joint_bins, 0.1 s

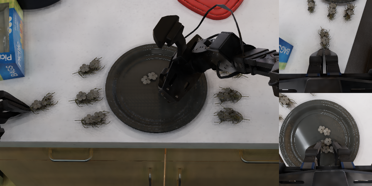R joints 23 54 -5 57 23 -89, 490 -13 20, 27 47 -84, 88 -48 1, 29. L joints 21 50 17 -75 51 153, 415 294 16, 30 -68 -66, -92 -40 0, 3. Camera -1 -1 852, 48 5 -88, 3 -100 -4

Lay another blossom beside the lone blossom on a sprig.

128 128 128 127 128 130 110 128 128 128 128 128 128 0
